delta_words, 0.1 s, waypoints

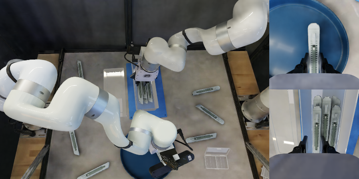R 25 883 459, -20 98 -2, 97 20 9, 27. L 93 933 158, 0 100 0, 91 0 42, 22. Camera 978, -1 90 43, 100 1 0

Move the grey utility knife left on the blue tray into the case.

R right 0 tipaway 0 close 1 L right 1 up 9 tipaway 0 close 22
